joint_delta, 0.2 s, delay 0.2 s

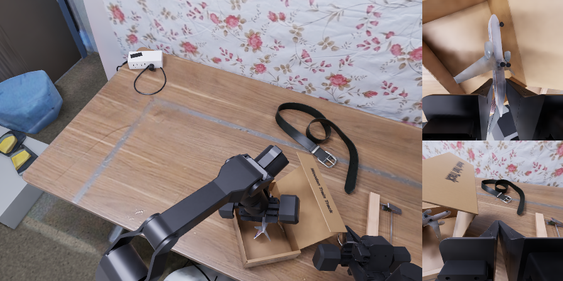R joints -5 90 41 25 -23 -8, 438 -221 140, 87 31 -37, 33 -94 -2, 0. L joints -29 131 119 -63 19 -38, 413 -40 97, 5 -40 -92, 12 -91 40, 14. Camera 143 13 783, 54 19 -82, 35 -94 1

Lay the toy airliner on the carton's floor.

L495507461538486501486
